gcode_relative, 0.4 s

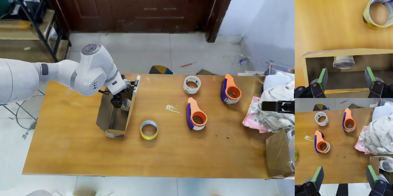R 349 -410 386, 46 2 -89, -2 -100 -3, 87. L 512 106 106, -5 -24 -97, -99 15 1, 79. Camera 69 -10 954, 47 1 -88, 2 -100 0

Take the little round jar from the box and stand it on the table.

T1 G91 G1 X0.0 Y0.0 Z0.0 A0.0 B0.0 C0.0 S87.6
T2 G91 G1 X-0.4 Y-7.1 Z-36.0 A0.2 B0.0 C0.0 S78.6
